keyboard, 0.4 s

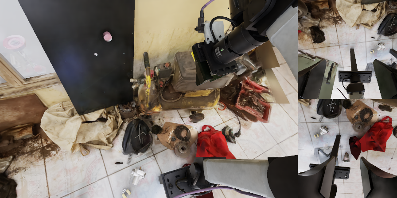R 225 351 275, -11 95 28, 93 -1 37, 45. L -332 245 145, -13 88 45, 96 0 29, 87. Camera 1014, 13 87 47, 99 -14 0

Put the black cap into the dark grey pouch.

R> d25 f117 s4 k6 q7 l1 x1
